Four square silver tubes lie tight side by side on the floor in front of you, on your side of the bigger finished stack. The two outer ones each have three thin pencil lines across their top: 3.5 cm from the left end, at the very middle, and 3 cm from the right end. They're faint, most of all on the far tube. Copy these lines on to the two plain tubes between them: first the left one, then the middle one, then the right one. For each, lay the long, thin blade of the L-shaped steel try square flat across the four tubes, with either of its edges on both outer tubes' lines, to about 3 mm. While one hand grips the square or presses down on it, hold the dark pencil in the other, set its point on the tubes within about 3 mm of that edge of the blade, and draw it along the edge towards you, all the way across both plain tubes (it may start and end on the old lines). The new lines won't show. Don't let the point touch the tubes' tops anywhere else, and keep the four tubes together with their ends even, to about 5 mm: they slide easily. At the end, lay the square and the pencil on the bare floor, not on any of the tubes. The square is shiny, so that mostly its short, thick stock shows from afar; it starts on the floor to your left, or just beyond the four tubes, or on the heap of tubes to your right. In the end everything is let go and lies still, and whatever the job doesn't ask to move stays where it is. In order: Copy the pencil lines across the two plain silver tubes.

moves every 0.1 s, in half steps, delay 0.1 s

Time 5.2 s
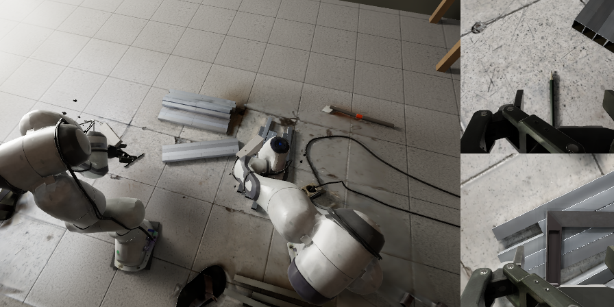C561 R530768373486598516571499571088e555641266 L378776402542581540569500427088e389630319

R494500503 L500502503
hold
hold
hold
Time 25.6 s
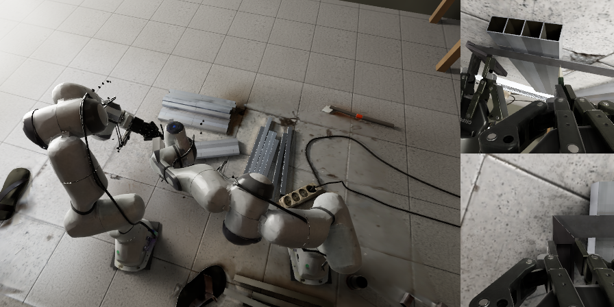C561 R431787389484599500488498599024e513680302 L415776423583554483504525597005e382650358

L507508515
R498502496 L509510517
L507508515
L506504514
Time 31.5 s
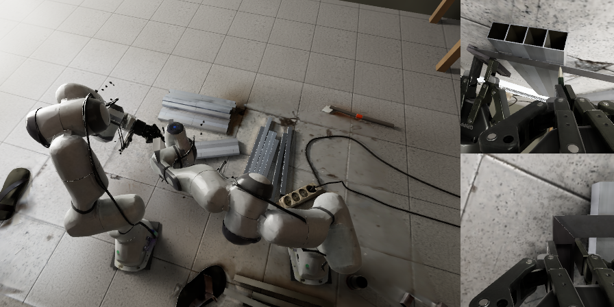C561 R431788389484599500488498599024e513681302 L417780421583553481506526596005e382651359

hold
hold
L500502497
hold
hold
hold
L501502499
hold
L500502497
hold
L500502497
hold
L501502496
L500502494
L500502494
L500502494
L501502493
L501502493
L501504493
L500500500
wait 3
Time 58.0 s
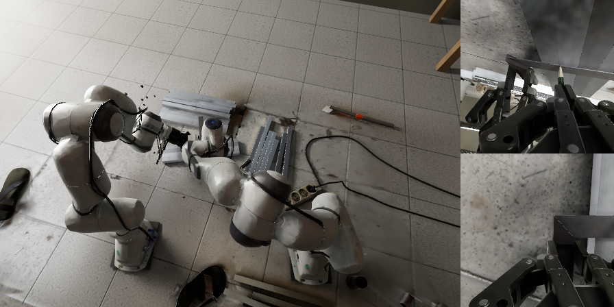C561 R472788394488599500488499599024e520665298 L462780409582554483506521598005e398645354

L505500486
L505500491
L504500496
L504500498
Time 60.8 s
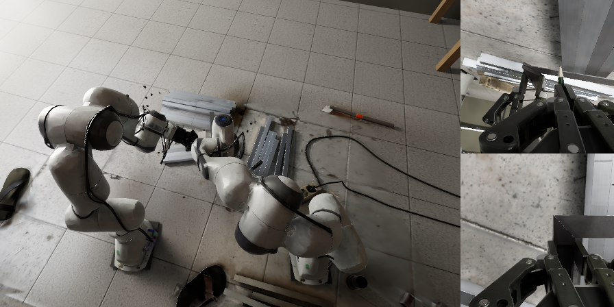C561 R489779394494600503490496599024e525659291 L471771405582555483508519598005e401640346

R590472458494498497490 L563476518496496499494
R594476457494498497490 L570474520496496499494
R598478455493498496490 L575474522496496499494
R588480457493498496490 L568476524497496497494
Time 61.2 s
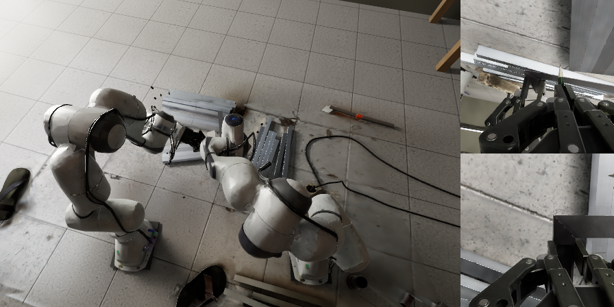C561 R500777393496600504490496599024e528655289 L480770404581555482508519598005e404640345

R581484456493498499490 L575478522497496497494
R573490456492498500490 L575482522497496497494
R558494456492498500490 L566484524494496497494
R550500459492498500490 L561488523494496497494
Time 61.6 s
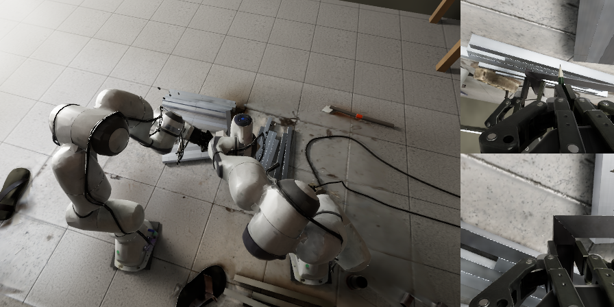C561 R510775393498600504491496599024e531653287 L490768403581556483508519598005e407640344

R540502461493498502490 L556492526494496494494
R536504462493496502490 L553496526494496494494
R527502463493496502490 L547502523494496494494
R522498463492496503490 L542504523494496494494
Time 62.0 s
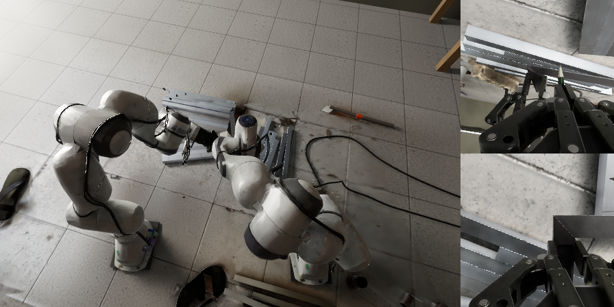C561 R514776392499600504491495599024e532652287 L496767402581556483508519598005e409640344

R516496463492498503490 L539504523494496494494
R515496464492498503490e534470502 L532502525496496496494
R515496464492498503490 L532502525496496496494
R515498464492498503490 L530502523496496496494
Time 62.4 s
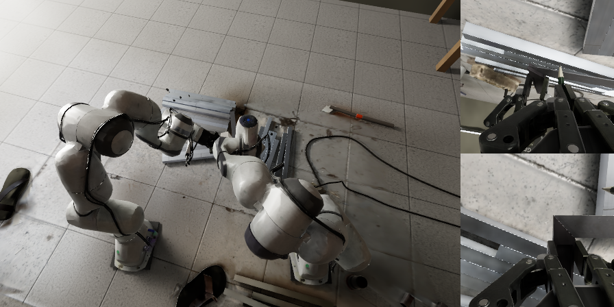C561 R515776392499600504491495599024e532651287 L499768401581556483507519598005e410641345

R511498466492498503490 L533502520496496496494
R504496473493498504490 L530502523497498494494
R497496483496500504490 L526500525497498494494
R493494493 L523498528497498494494
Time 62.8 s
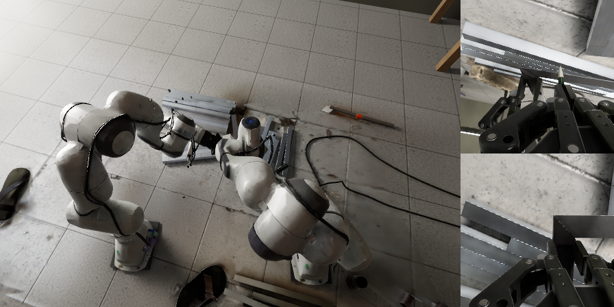C561 R517776388499600502490498599024e535649287 L500769400581557483507520598005e411641346

R493496502 L520496531497496494494
R496498504 L520496531497496494494
R497500506 L519494529497498494494
R500502506 L518496525497498494494
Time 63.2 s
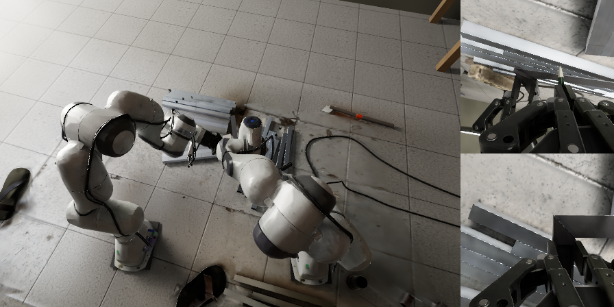C561 R516776387496600500490499599024e537647288 L501769401581556483506520598005e411642346

R500502506 L512498517496498496494
R500502506 L506500508
R502502504
R502502504 L499494499
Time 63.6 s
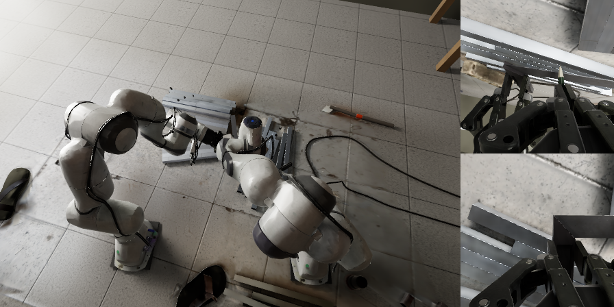C561 R516776387496600501490499599024e537647288 L503770404582555484506520598005e411643349

R502502504 L496492496
R502502504 L496492496
R502502504 L494494497
R502502504 L494494497
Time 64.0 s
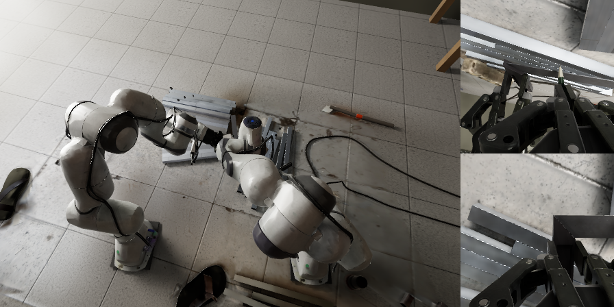C561 R516776387496600501490499600024e537647288 L504770404582554483506521598005e411644350

R502502504 L496496496
R500500506 L496496496
L497496494
L497496494
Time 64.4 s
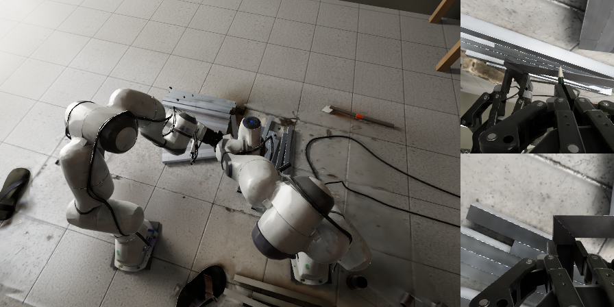C561 R517776387498600501490498600024e537648287 L504769404583554483506521598005e411644350

L497496494
L497498494
L496498493
L496500493
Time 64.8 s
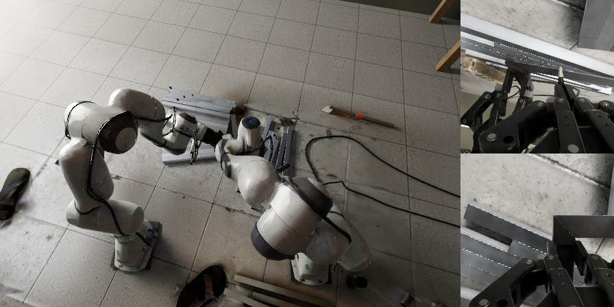C561 R517776388498600502490498599024e536648287 L504769404583554484506521598005e411643349

L496502493
L498502496
hold
hold
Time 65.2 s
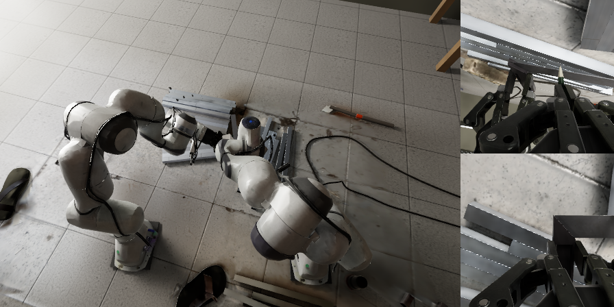C561 R517776388498600502490498599024e536648287 L503769403582554483506521598005e411643349

hold
hold
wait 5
R497512497 L496506524
R497522497 L494510547
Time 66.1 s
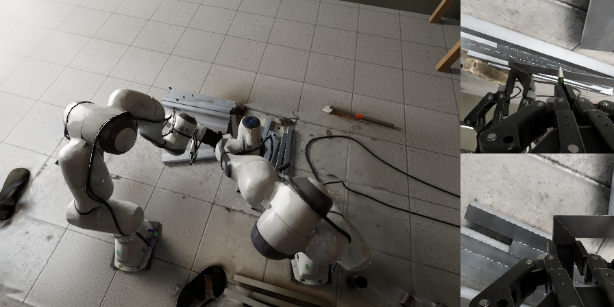C561 R517776388498600501490498600024e536648287 L503769403582554483506521598005e411643349

R496532499499498501490 L494512569
R494536503 L495518586
R493536507 L499526593
R493536510504498504490 L502534593
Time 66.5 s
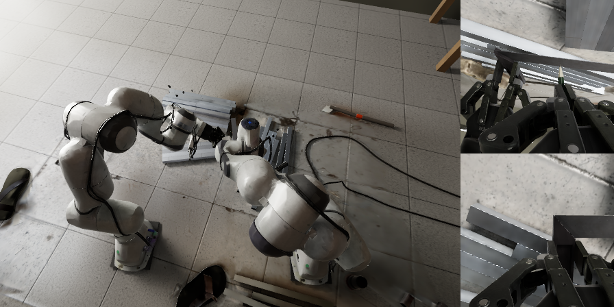C561 R516780386499600499491501600024e535649289 L501768410581556484505520598005e410644350

R495530511504498504490 L504538595
R499524513506496503490 L505538593
R500514514507496501490 L507532571
R500512514507496501490 L507530565
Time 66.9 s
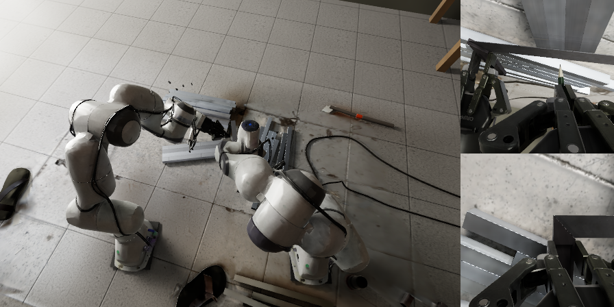C561 R516784386497600497491502600024e534650292 L500770421581556484505520598005e410649357

R497510514507496501490 L506530558
R499512513507496501490 L504528556
R499510513507496501490 L505526547
R500512514508496500490 L505528541
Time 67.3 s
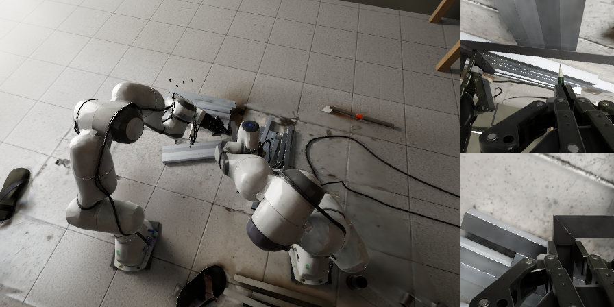C561 R516785386497600497491502600024e533650293 L500772428582556484505520598005e410652361

R500512514508496500490 L506530537
R500512514508496500490 L506528531
R500510514507496501490 L506530528
R500508514507496501490 L508532527
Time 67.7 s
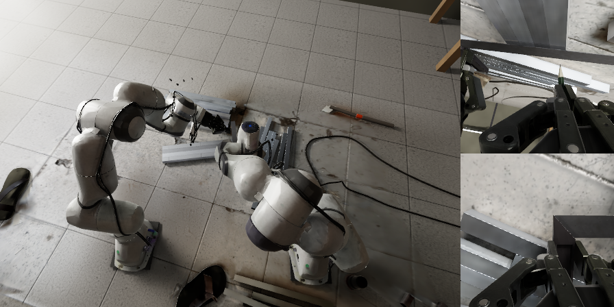C561 R516786386497600498491502600024e533651293 L500773431582555484505520598005e411655363

R500506514507496501490 L509530522
R500508514507496501490 L509534522
R499508513507496501490 L509534522
R500508511506498500490 L508532521
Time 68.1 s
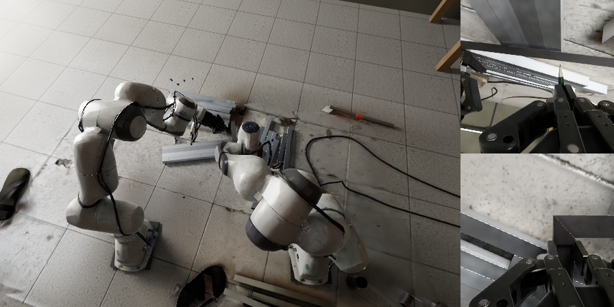C561 R516786386496600498491501600024e532651293 L500774433582555484505521598005e411656364

R500508508 L507530518
R500506508 L506526517
R500506508 L506524514
R500504508 L506522514
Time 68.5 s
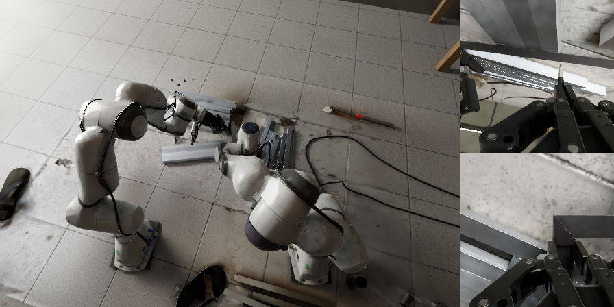C561 R516787387497600499491501600024e532652293 L501775433582555484505521598005e411658365

R500504508 L506522514
R500502506 L505522513
R500502506 L504518510
R502502504 L504510504
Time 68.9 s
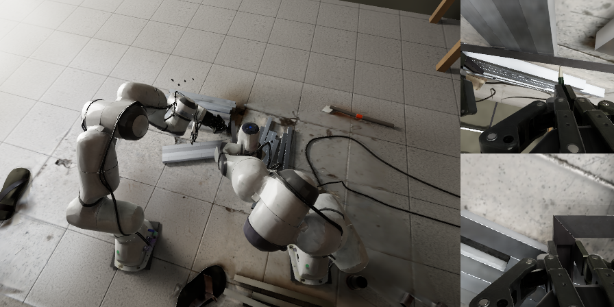C561 R516787387497600500490500600024e531652293 L501777435582554483506521598005e411659367

L504502501
L501496499
L500492497
L497494497
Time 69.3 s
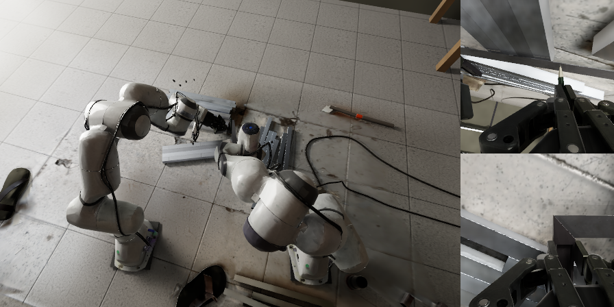C561 R516787388496600501490499599024e531652293 L502779435582554483506521597005e412661368

L496494496
L496494496
L496494496
L496494496
L496494496
L496496496
L497498494
L496500493
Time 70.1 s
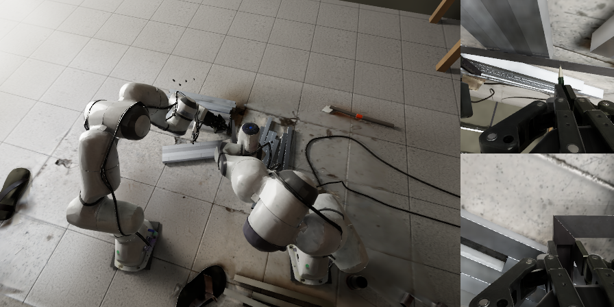C561 R516787388496600501490499599024e531652293 L502778436582554483506521598005e412661368

L496500493
L497500494
hold
hold
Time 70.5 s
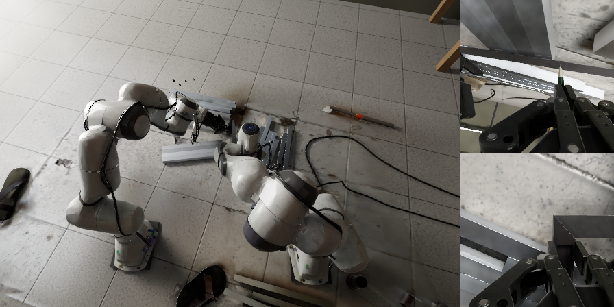C561 R516787388496600501490499599024e531652293 L501778435582554483506521598005e412660368

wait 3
R501500499 L500498503
R501498499 L501494501
R500496500 L501490501
R500496500 L501488501
R493496499 L503488500
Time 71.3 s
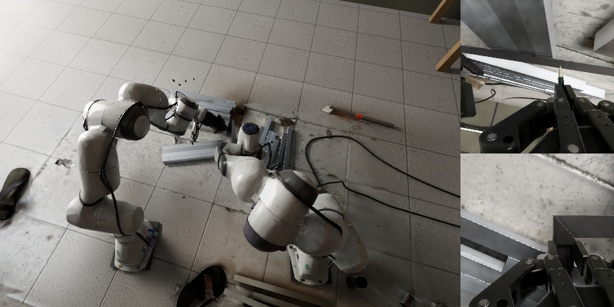C561 R516787388496600501490499599024e531652293 L501777435582555483506521598005e412660367

R486496500 L504492498
R480496500 L506496497
R475496501 L508498497
R470496499499500501490 L511498497
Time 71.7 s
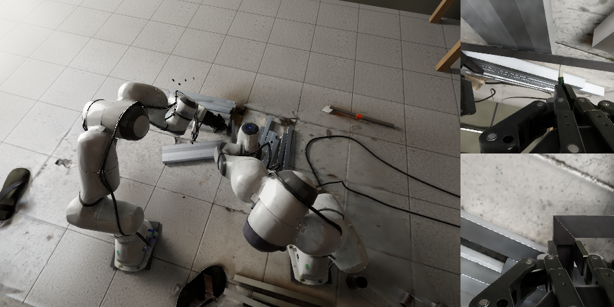C561 R515787388496600501489499599024e531653293 L501776435582555483506520598005e412659367

R469496498 L514498497
R474496498 L514498497
R474496498 L514500497
R473496496 L513500498
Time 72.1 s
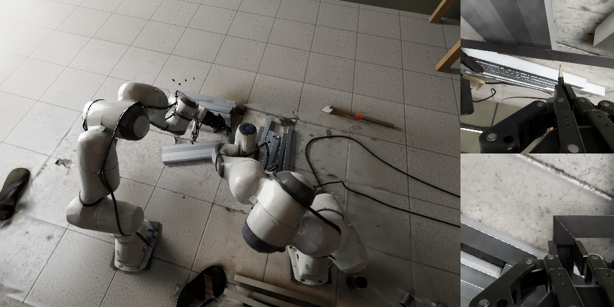C561 R513787388497600502487498599024e530653292 L502776435582555483506520598005e412659367

R476498496 L513504501
R479498496496504502490 L511506503
R482498496496504502490 L510508504
R484500496496504502490 L509510505
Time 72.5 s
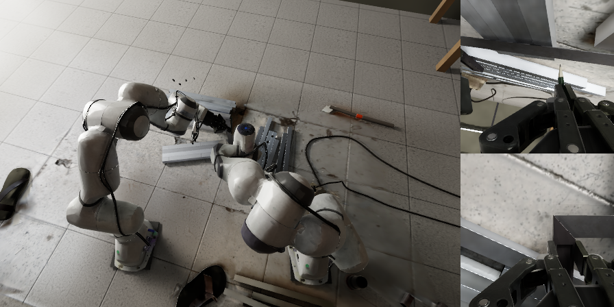C561 R511788388497600502487498599024e529654292 L502776435582555483507520598005e412659367

R487500496496506502490 L509510505
R487500496496506502490 L509510505
R489500495496504502490 L509510505
R491500495 L509510505
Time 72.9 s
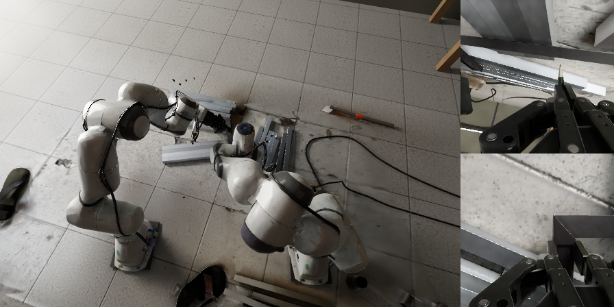C561 R510788388496600501488498599024e529654292 L502776435582555483507520598005e412659367

R494498494 L509510505
R498498496 L509510505
L510508507
L509504508
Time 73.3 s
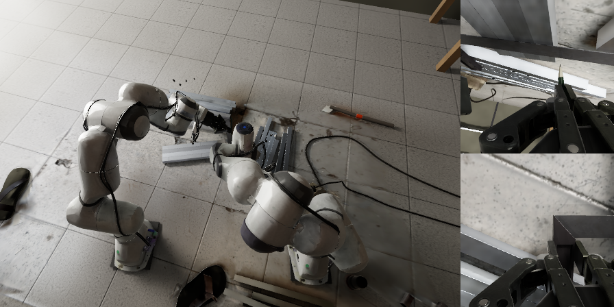C561 R510788388496600501489499599024e529654293 L502777434582555483506521597005e412660367

L507502510
L506500508
L503500506
hold
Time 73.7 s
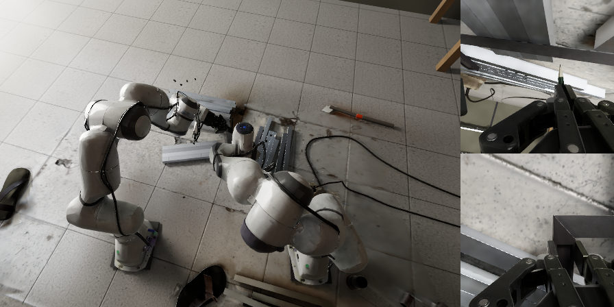C561 R509788388496600500489499599024e529654293 L503778435582554483506521598005e412661368

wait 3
L498500496
R501500499 L498502493
L498504490
L498504487
L498506484
L497506483
L497506480
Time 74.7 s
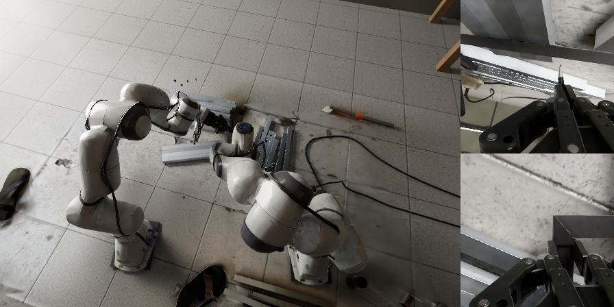C561 R509788388496600500489499599024e529654293 L504778435582554483506521598005e412661368

L495506479
L495504482
L494502486
L494500489
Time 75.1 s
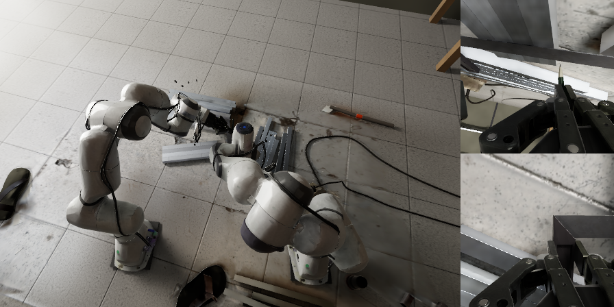C561 R509788388496600500489499599024e529654293 L504779434582555483506522597005e413661368

L494498489
L496498490
L496494493
L496492496
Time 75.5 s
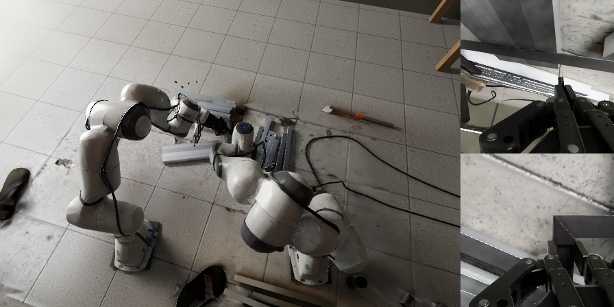C561 R509788388496600500489499599024e529654293 L504780433582555482506522597005e413661368

L497490497
L496490499
L497492500
L497494500
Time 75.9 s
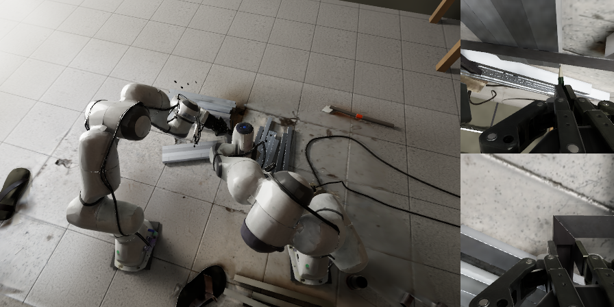C561 R509788388496600500489499599024e529654293 L504779433582554483506521598005e412660367

hold
hold
hold
hold
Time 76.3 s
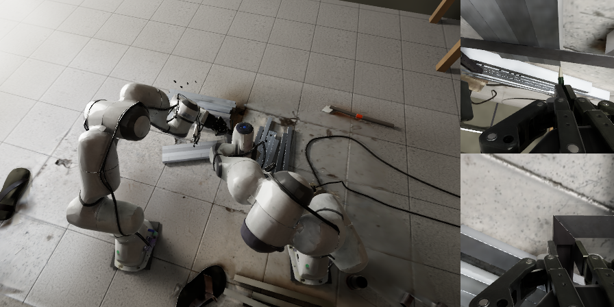C561 R509788388496600500489499599024e529654293 L503779432582555483506521598005e412660367

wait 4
L501502499
hold
L503502497
L503504497
L503504497
L503504497
L503504497
L503502497
L503502497
L501502499
L500504497
